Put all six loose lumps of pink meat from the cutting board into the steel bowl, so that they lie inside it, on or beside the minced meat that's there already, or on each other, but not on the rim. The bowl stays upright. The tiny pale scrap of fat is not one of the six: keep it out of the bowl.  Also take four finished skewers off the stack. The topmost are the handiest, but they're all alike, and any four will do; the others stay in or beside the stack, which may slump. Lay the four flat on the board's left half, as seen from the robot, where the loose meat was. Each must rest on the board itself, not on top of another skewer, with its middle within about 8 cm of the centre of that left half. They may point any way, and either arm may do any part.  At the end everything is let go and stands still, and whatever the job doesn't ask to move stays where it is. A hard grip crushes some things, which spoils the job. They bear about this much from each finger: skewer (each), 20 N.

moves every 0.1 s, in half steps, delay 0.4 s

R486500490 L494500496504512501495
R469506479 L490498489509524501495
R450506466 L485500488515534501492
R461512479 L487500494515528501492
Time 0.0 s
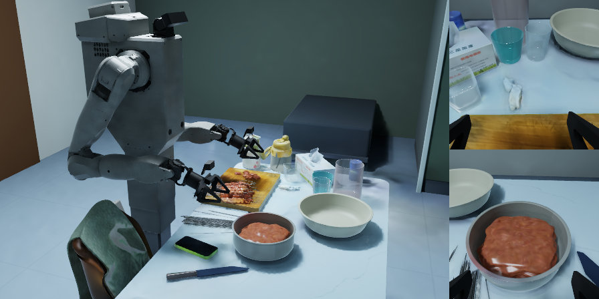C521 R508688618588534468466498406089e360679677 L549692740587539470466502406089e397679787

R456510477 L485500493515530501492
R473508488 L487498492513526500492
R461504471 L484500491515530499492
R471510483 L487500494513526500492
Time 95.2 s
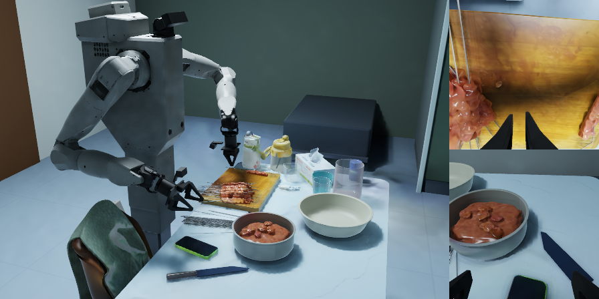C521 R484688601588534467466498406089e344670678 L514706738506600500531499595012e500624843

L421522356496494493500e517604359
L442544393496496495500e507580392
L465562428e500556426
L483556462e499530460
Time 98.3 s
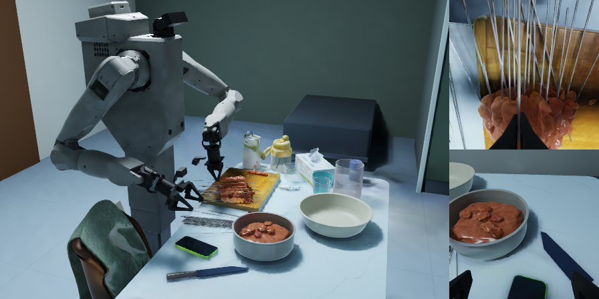C521 R484688601588534467466498406089e344670678 L498710704512599497524500597003e509649812

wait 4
L506498517
L515500533499502503500
L537502576502504506500
L556504608504504505500
L567500621504502505500e476420608
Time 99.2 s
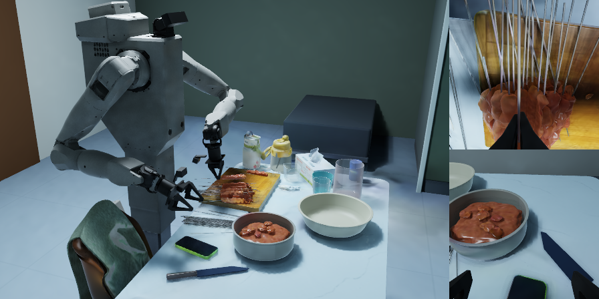C521 R484688601588534467466498406089e344670678 L498708704512599497524500597003e509647813

L551500594e479436581
L550500595503502503500e472436577
L534498569
L539500577503502503500
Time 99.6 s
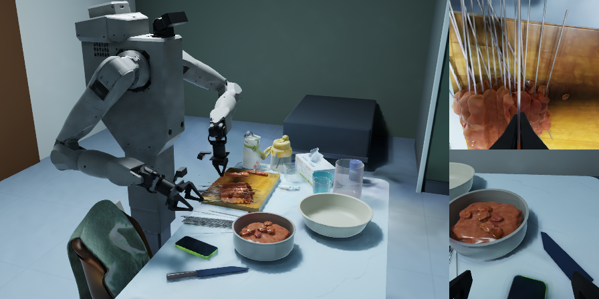C521 R484688601588534467466498406089e344670678 L503709717508600497527501596003e507640825

L530500557
L541498577501502504500
L535500560
L545508582503502503500
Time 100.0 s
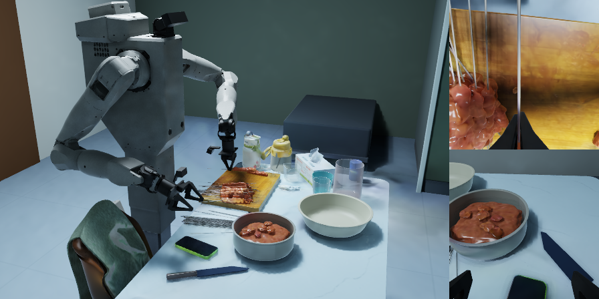C521 R484688601588534467466498406089e344670678 L511709733505600499529500596003e502628839

L553516600504504505500
L550544591
L544566580506498500500
L518572540
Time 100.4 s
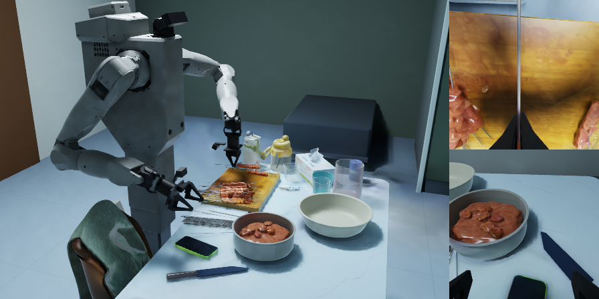C521 R484688601588534467466498406089e344670678 L517710745502600498531501595003e497620847

L494568513e493534492
L494544496e495530491
L494532496
L496518499501502502510
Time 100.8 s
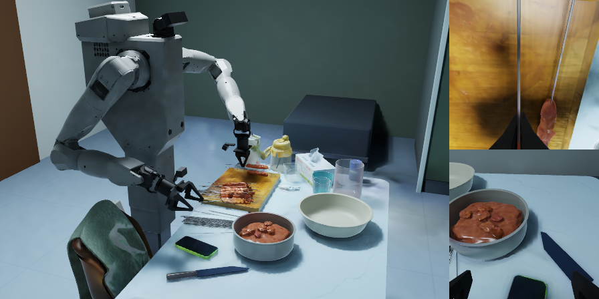C521 R484688601588534467466498406089e344670678 L527718761501600501531499595003e493615852

L500506500500502500510
L501500497500500500506
hold
hold
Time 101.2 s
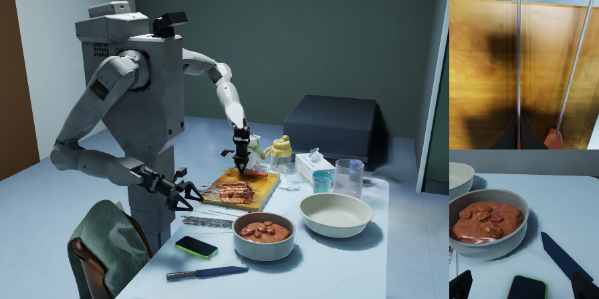C521 R484688601588534467466498406089e344670678 L526726762499600501532500595005e492619851

hold
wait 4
L500482500
L499462498
L495420485499500498500
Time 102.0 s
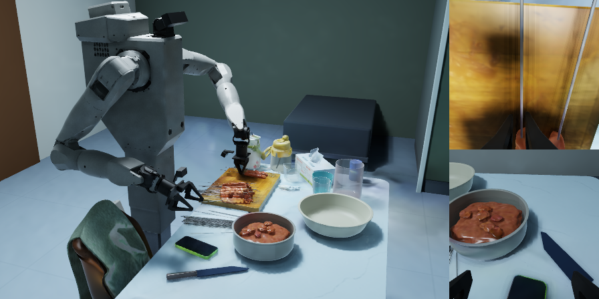C521 R484688601588534467466498406089e344670678 L526726762499600500533500595012e493620851

L490388476
L468410433496498493500
L450448399494498489500
L429484374493500492500
L440498406493502498500e518566454
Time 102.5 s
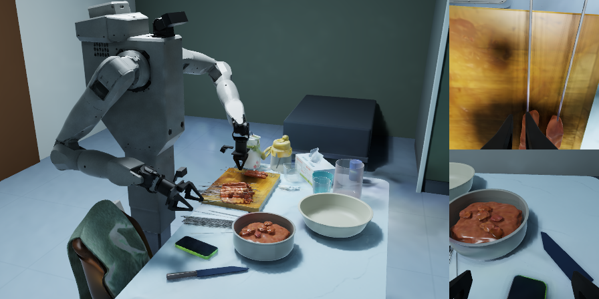C521 R484688601588534467466498406089e344670678 L524717759499600501532499595012e493618851

L451500418497500497500e513568451
L467504454
L447504421497498497500
L435498385494498494500
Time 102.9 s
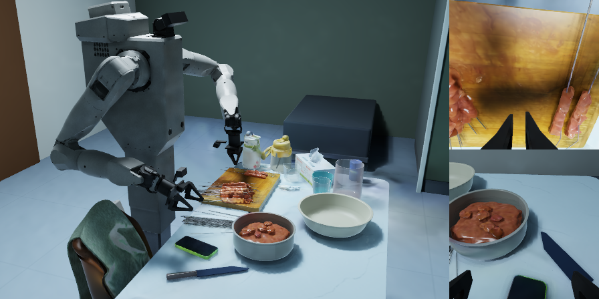C521 R484688601588534467466498406089e344670678 L517706741506600498530500595012e497622846

L423498362495498491500e524604384
L412498348493500492500e521612364
L424518363495498491500e512600369
L432538371495498491500e507590373
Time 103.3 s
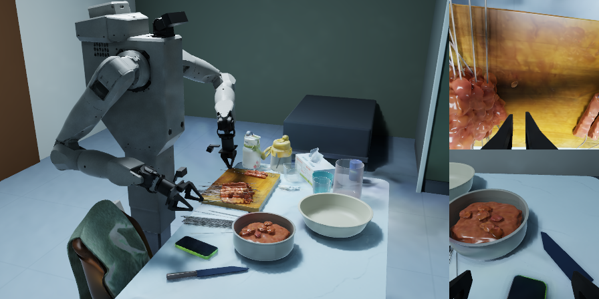C521 R484688601588534467466498406089e344670678 L511707730510599499527498596012e500634837

L456556407496498495500e502566406
L476564443e497542442
L492548477
L508532506
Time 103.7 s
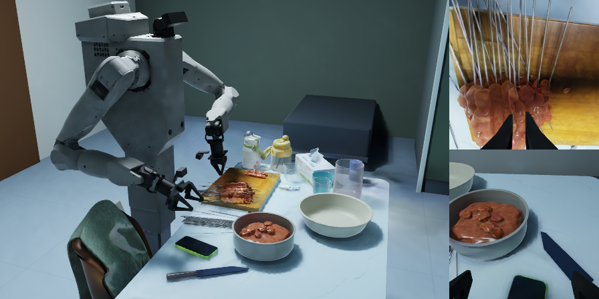C521 R484688601588534467466498406089e344670678 L500708711515599497526499597012e503647821

L509516508
L505508502
L503502501
hold
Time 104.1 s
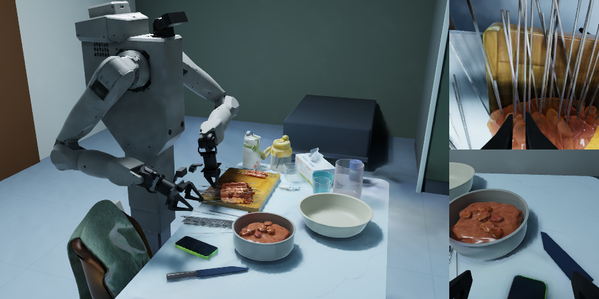C521 R484688601588534467466498406089e344670678 L495718700516599495526501597012e503656810

L497508503
L495516504
L495520504
L495520504
L499514503
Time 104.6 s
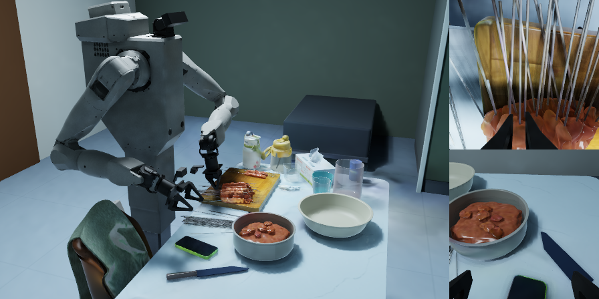C521 R484688601588534467466498406089e344670678 L497719700516599495525500597012e502656810

L501508502
L500504500500502500494e509494497
L500504500500502500494e509494497
hold
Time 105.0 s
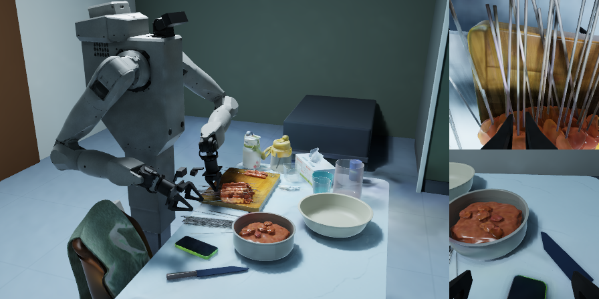C521 R484688601588534467466498406089e344670678 L496722701517599496525500597012e502656810

L504498501
L504500501
hold
L501484502
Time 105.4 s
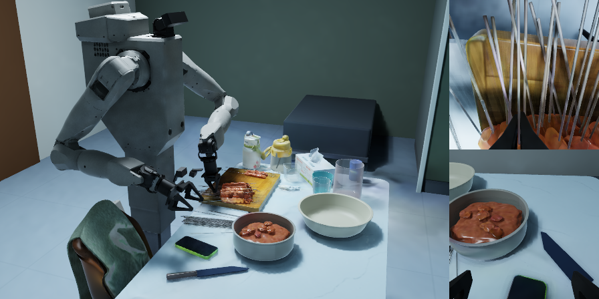C521 R484688601588534467466498406089e344670678 L495724701516599495527500596003e502656810

L501468502
L502444499
L501430497
L501444497
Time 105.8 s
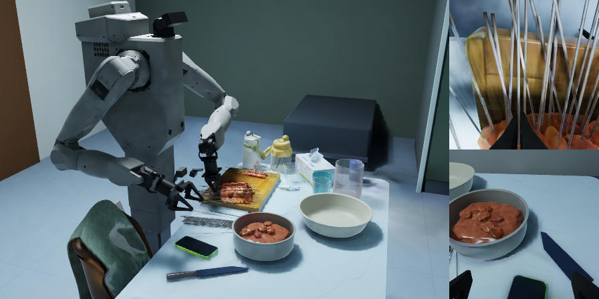C521 R484688601588534467466498406089e344670678 L495723701516599495526500596003e503655810

L500462500
L497484503e518484498
L498496505e515486499
L503496501
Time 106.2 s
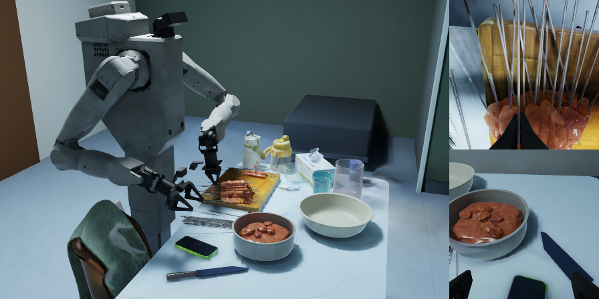C521 R484688601588534467466498406089e344670678 L496713701516599495526500596003e505653810

L503494497
hold
hold
hold
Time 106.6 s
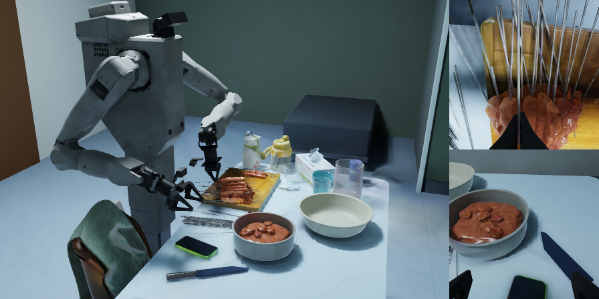C521 R484688601588534467466498406089e344670678 L496710702516599496526499596003e507651810

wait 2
L508500518501502502500
L519500538501502504500
L544500586504506507500
L566500619505508509500
L573500632508508510500e481408618
L560500613507504508500e482422595
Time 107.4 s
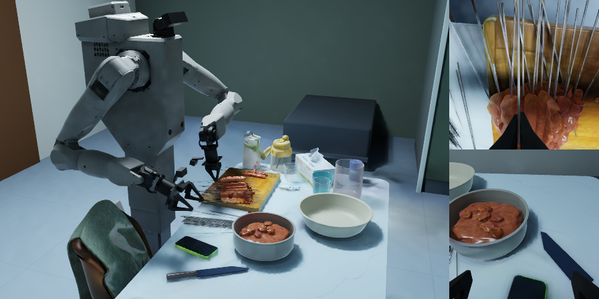C521 R484688601588534467466498406089e344670678 L496710703515599495527501596003e507649813

L560498613505504509500e474424589
L544498586504504505500
L549502593506504506500
L533504565504504505500
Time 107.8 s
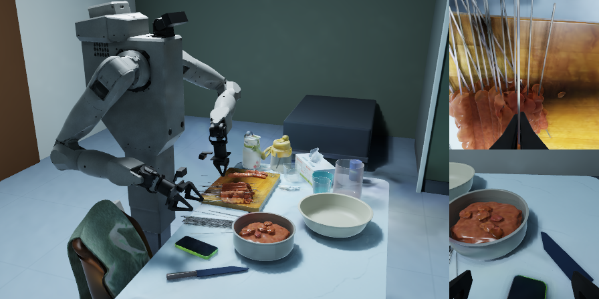C521 R484688601588534467466498406089e344670678 L505710719509600496532501595003e505639828

L546506584504504507500
L548532589504506507500
L554558596506502504500
L535572566506498500500
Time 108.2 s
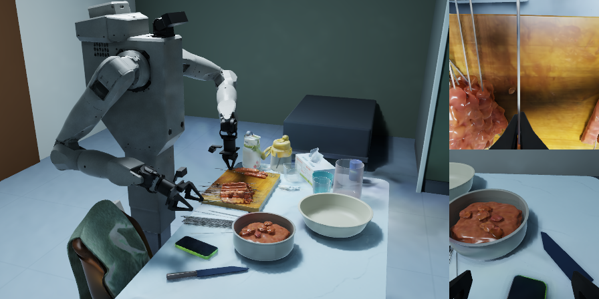C521 R484688601588534467466498406089e344670678 L513710736503600498536501593003e501627841

L505576532
L488556502
L492534494
L499514496501502502510
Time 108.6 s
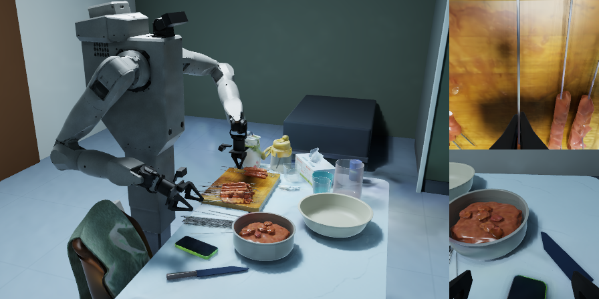C521 R484688601588534467466498406089e344670678 L524716752501600500538500593003e497620848

L504506499500500500510e495512498
L504502499500500500506e494510500
L494506502
L487510505
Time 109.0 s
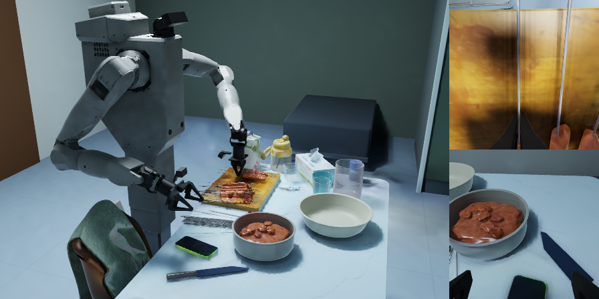C521 R484688601588534467466498406089e344670678 L522726754499600501538500592004e496623847

L494508502
hold
hold
hold
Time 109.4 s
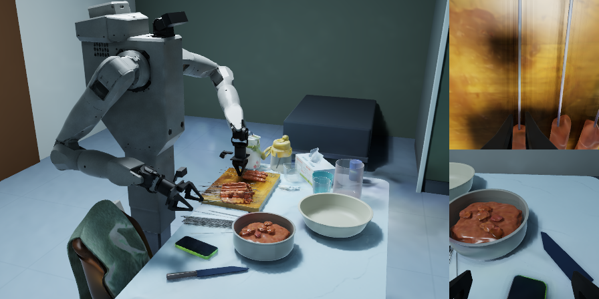C521 R484688601588534467466498406089e344670678 L523725753500600500538500592012e495624847

hold
hold
hold
L500482500
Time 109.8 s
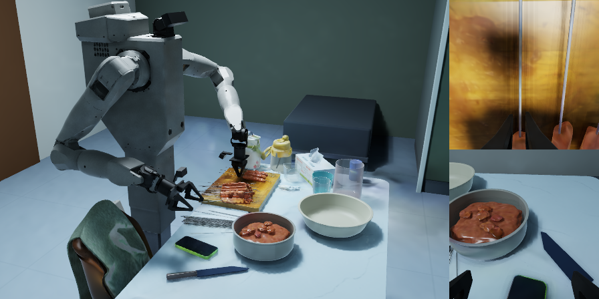C521 R484688601588534467466498406089e344670678 L523726753499600500538500592012e495624847

L499466498
L493426486
L491396480499498498500
L474406441496494493500
L453436412495490491500
L427472386494490496500
L413490369493492498500e527596419
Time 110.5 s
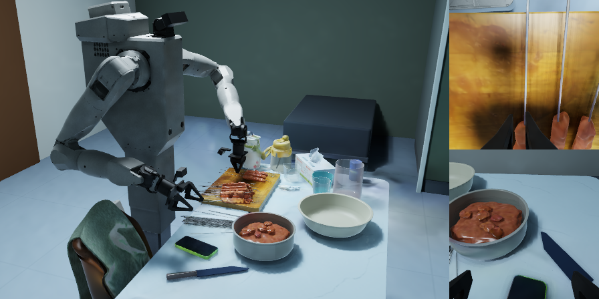C521 R484688601588534467466498406089e344670678 L521718752498600501538500592012e496623847

L418496372494492496500e523604406
L413498371496490495500e519604394
L425516386494492496500e514590400
L438532399494492496500e509580408
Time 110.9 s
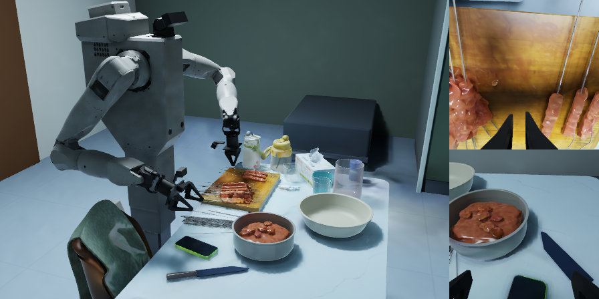C521 R484688601588534467466498406089e344670678 L514706737505600500531498595012e500627842

L459548436e500554439
L483552474
L504538499
L510528505
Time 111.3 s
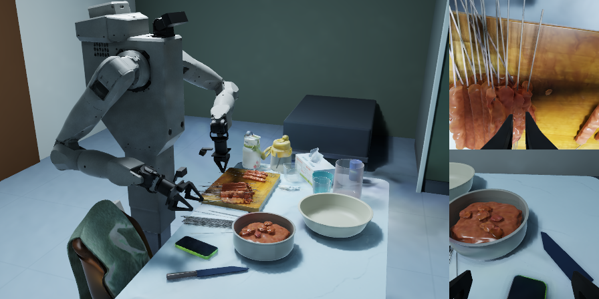C521 R484688601588534467466498406089e344670678 L502707717509600498525499597012e503642827

L503514501
L500506500
hold
hold
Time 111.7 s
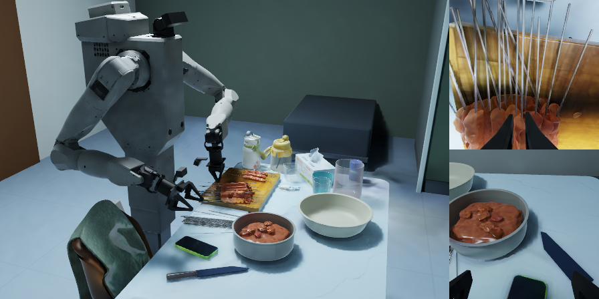C521 R484688601588534467466498406089e344670678 L499716711509600498523500597012e502649820

hold
L499510503
L499520503500504500500
L499524503
L500522500
L502512499
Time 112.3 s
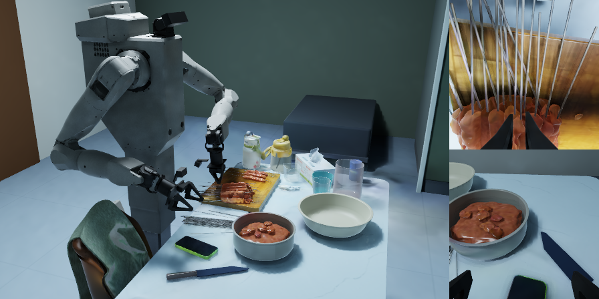C521 R484688601588534467466498406089e344670678 L499717711509600498523500597012e502649820

L499506498
L499502496500500500494
L499502496500500500494
hold
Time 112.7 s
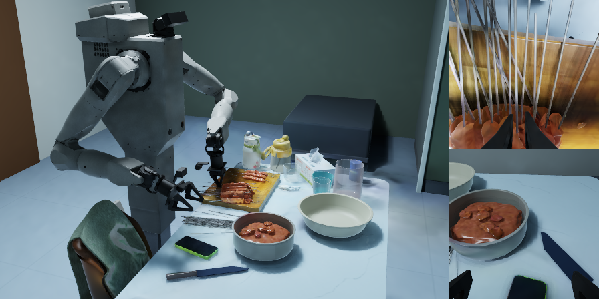C521 R484688601588534467466498406089e344670678 L499721712509600498524500597012e502650820

hold
hold
hold
L500484500
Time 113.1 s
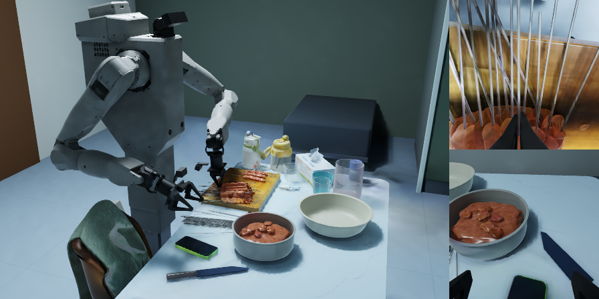C521 R484688601588534467466498406089e344670678 L499722712509600498524500597003e502650820

L500470500
L501446502
L503428497
L508438499
L507458502e522474503
L503480503e516480503
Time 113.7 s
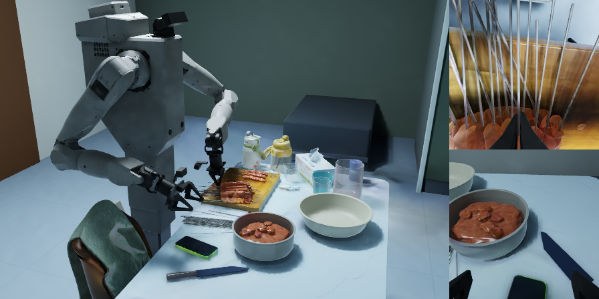C521 R484688601588534467466498406089e344670678 L498719712508600499525499597003e502650820

L507488502
L511492501
L503496503
L503496503
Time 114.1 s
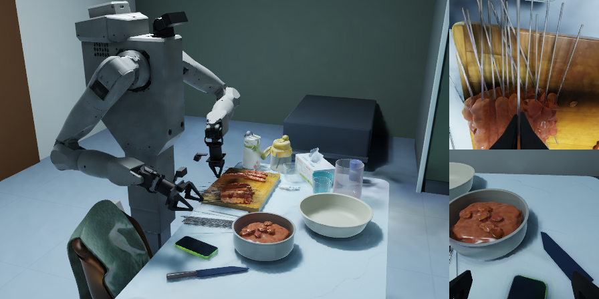C521 R484688601588534467466498406089e344670678 L498710711508600498525500597003e505647820

L503496503
hold
hold
hold
hold
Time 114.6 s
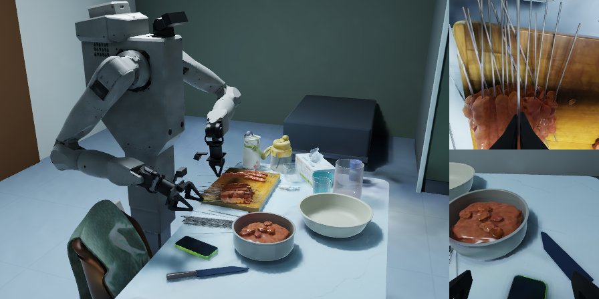C521 R484688601588534467466498406089e344670678 L498709711508600498525500597003e506646820

hold
L510502516501502502500
L520502533501504504500
L546504573502508506500
L565504596503508508500
L553502579504504505500e485442567
L558508588504506505500e478442567
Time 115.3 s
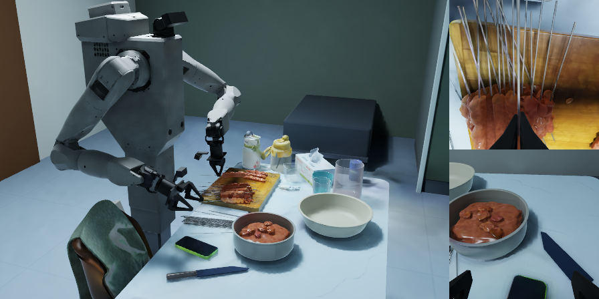C521 R484688601588534467466498406089e344670678 L499709713508600498526500597003e505644822

L560516596501510508500
L557542592503508508500
L556568589507502502500
L528574545
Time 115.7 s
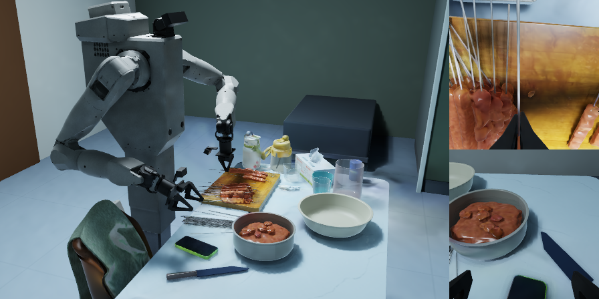C521 R484688601588534467466498406089e344670678 L509709728504600499532500595003e503633835

L496570514
L489550499
L494530494
L498514494498500501510
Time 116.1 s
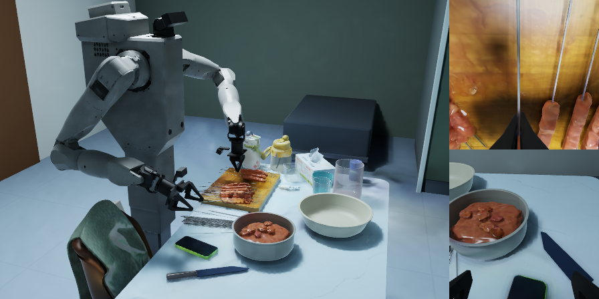C521 R484688601588534467466498406089e344670678 L521717744502600501535499593003e499626843

L499506496498500501510
L499502496499500503506
L499502496
hold
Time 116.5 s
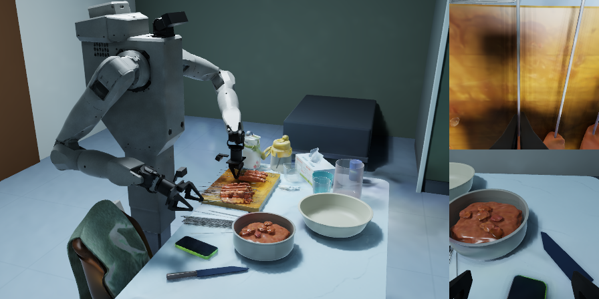C521 R484688601588534467466498406089e344670678 L519726745500600501536499593004e498629843

L497504497
hold
hold
hold
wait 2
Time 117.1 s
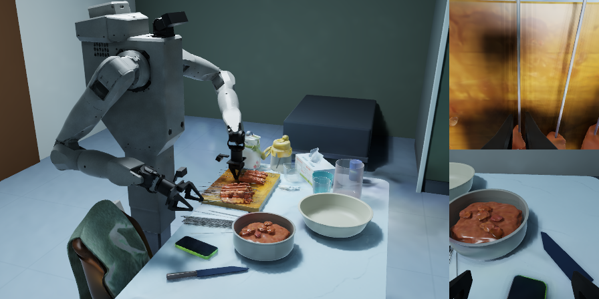C521 R484688601588534467466498406089e344670678 L519726745500600500536500593012e498629842

L500480500
L500458500
L508414510501500497540
L520380521501500497540
L532376531501500496534
L536390538501500496514
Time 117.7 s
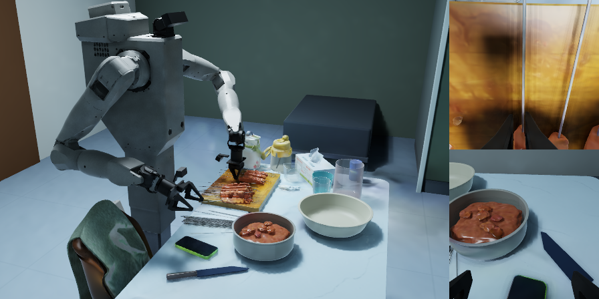C521 R484688601588534467466498406089e344670678 L518725744498600500536501593012e498628843

L524426534501498497505
L515454525
L505482515
L499494503
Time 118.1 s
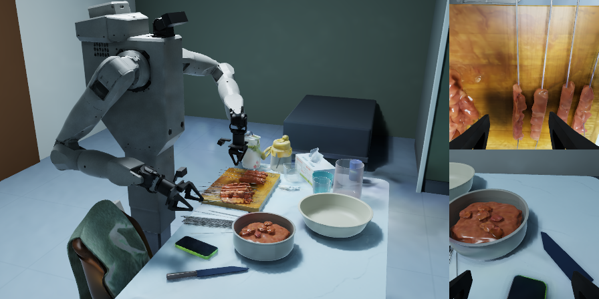C521 R484688601588534467466498406089e344670678 L522703746499600499536502593057e497619848

hold
hold
hold
hold
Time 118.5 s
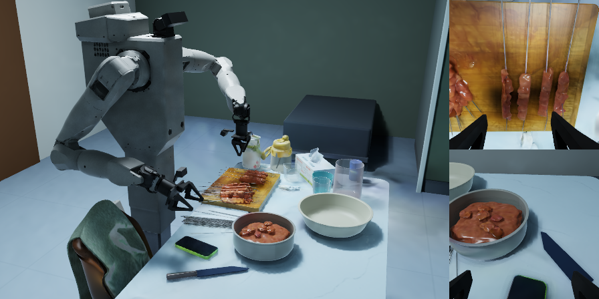C521 R484688601588534467466498406089e344670678 L525695750499600499535501594059e496613852

hold
hold
hold
hold
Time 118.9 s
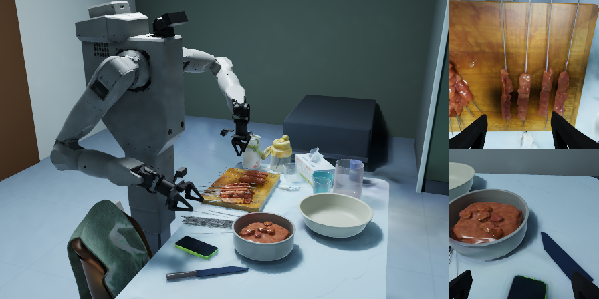C521 R484688601588534467466498406089e344670678 L525695750500600499535501594059e496613852

hold
hold
hold
hold
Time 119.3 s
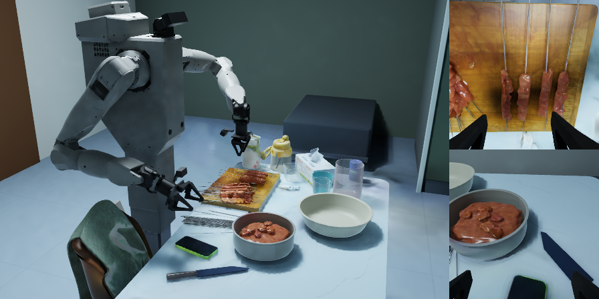C521 R484688601588534467466498406089e344670678 L525695750500600500535501594059e496613852

hold
hold
hold
hold
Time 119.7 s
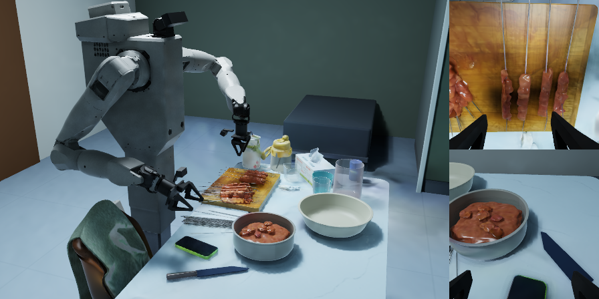C521 R484688601588534467466498406089e344670678 L525695750500600500535501593059e496613852

done
